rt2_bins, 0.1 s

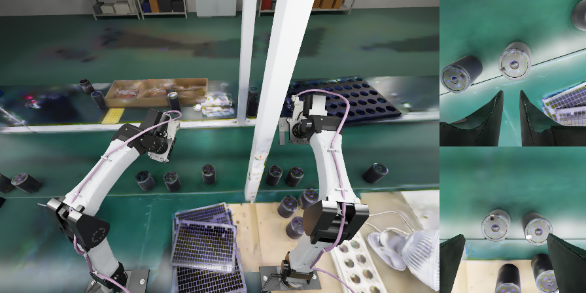R 434 -356 264, 63 0 -78, 0 -100 0, 87. L 389 146 227, 48 -11 -87, -35 -93 -8, 17. Camera -56 -66 852, 62 0 -78, -2 -100 -1

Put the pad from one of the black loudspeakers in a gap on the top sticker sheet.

0 128 128 128 128 128 128 0 128 132 121 131 130 105 207
